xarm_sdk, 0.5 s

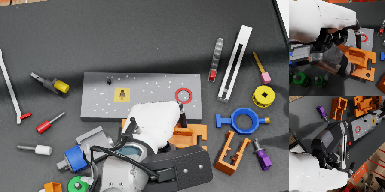R 322 -241 159, 21 89 -41, 98 -21 5, 95, tips 12 46 184, 1 163 180, -11 82 116, -28 85 117, -46 87 119. L 293 -61 85, -7 -48 -87, -98 18 -2, 35, tips 6 -76 185, -4 -129 181, -16 -83 118, -33 -83 117, -51 -87 118. Camera 94 36 769, 39 -5 -92, -14 -99 0
right.set_servo_cartesian([321.8, -240.5, 158.9, 172.5, -65.7, 84.9])
right.set_gripper_position(850)
right.move_thumb(12.1, 46.3, 184.3)
right.move_index(1.0, 162.7, 180.3)
right.move_middle(-10.7, 82.4, 116.3)
right.move_ring(-28.1, 84.8, 117.1)
right.move_little(-46.0, 87.2, 119.0)
left.set_servo_cartesian([293.4, -60.6, 84.7, -178.9, -28.9, -100.9])
left.set_gripper_position(302)
left.move_thumb(6.1, -75.6, 185.2)
left.move_index(-4.1, -128.8, 180.9)
left.move_middle(-15.6, -83.2, 117.6)
left.move_ring(-33.0, -83.3, 116.7)
left.move_little(-50.8, -87.1, 118.0)

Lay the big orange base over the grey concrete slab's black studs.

right.set_servo_cartesian([321.9, -240.4, 158.8, 172.6, -65.8, 84.7])
left.set_servo_cartesian([343.2, -39.1, 108.4, -175.8, -23.1, -97.4])
left.set_gripper_position(3)
left.move_thumb(6.2, -75.6, 185.2)
